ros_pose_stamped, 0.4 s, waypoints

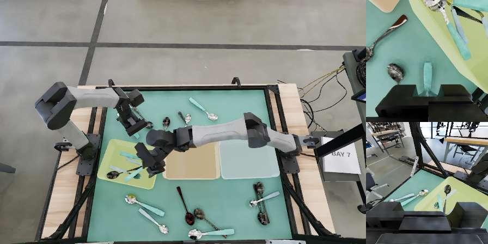R -102 168 119, -52 67 -53, 81 58 -7, 46. L 154 293 25, -21 -8 -97, -61 79 7, 12. Camera -297 19 1019, 42 0 -91, -1 -100 -1
right_pose: {position: {x: -0.1023, y: 0.1685, z: 0.1187}, orientation: {x: -0.416, y: -0.768, z: -0.198, w: 0.445}}
right_gripper: {position: 0.0456}
left_pose: {position: {x: 0.1536, y: 0.2929, z: 0.0254}, orientation: {x: 0.326, y: -0.939, z: 0.002, w: 0.113}}
left_gripper: {position: 0.0115}

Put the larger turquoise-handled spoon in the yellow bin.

right_pose: {position: {x: -0.1329, y: 0.1134, z: 0.1251}, orientation: {x: -0.483, y: -0.760, z: -0.164, w: 0.404}}
right_gripper: {position: 0.0451}
left_pose: {position: {x: 0.1366, y: 0.2698, z: 0.0874}, orientation: {x: 0.323, y: -0.941, z: 0.036, w: 0.099}}
left_gripper: {position: 0.0000}
